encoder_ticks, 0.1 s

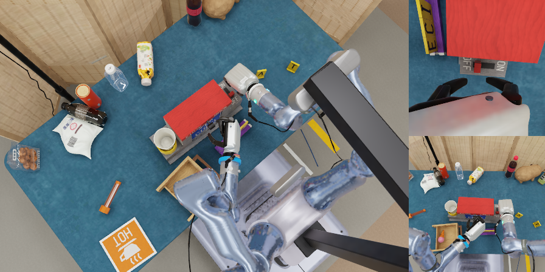R joints 70 -73 23 -114 13 79 -65, 454 -181 149, 0 0 -100, 100 4 0, 31, tips -2 75 130, 0 128 136, -11 89 83, -29 88 80, -49 93 78. L joints -105 -91 17 -125 26 99 96, 380 -13 205, 75 19 -63, 28 -96 4, 46, tips 8 61 135, 10 128 142, 16 85 84, 33 86 78, 51 92 73. Camera 204 194 1292, 16 -15 -98, -66 -75 1
2846,1219,2309,750,2190,2946,1312,31,-2,75,130,0,128,136,-11,89,83,-29,88,80,-49,93,78,853,1009,2236,628,2349,3171,3142,46,8,61,135,10,128,142,16,85,84,33,86,78,51,92,73

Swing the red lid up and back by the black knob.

2846,1219,2309,750,2190,2946,1312,29,-2,74,130,0,128,137,-11,89,83,-29,88,80,-49,93,78,845,984,2246,631,2359,3185,3165,43,8,61,135,10,128,142,16,85,84,33,86,78,51,92,73
